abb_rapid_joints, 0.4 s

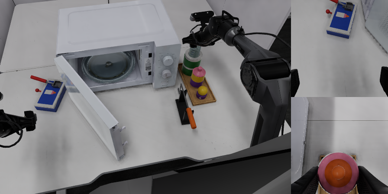R joints -2 113 -97 -1 40 0, 537 -317 179, 58 -1 -81, -2 -100 0, 46. L joints 20 59 -39 -26 40 41, 269 349 220, 66 -4 -75, -6 -100 0, 100. Camera -142 37 796, 58 -12 -80, -19 -98 0
T_ROB_R: MoveAbsJ [-1.6,113.1,-97.0,-0.7,40.5,0.3], vmax, fine, tool0;
T_ROB_R: g_MoveTo 46.0;
T_ROB_L: MoveAbsJ [20.1,58.7,-39.1,-25.9,40.2,40.9], vmax, fine, tool0;
T_ROB_L: g_MoveTo 99.7;

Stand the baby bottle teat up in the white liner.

T_ROB_R: MoveAbsJ [-1.8,112.8,-95.7,-0.6,37.9,0.2], vmax, fine, tool0;
T_ROB_R: g_MoveTo 39.0;
T_ROB_L: g_MoveTo 99.8;
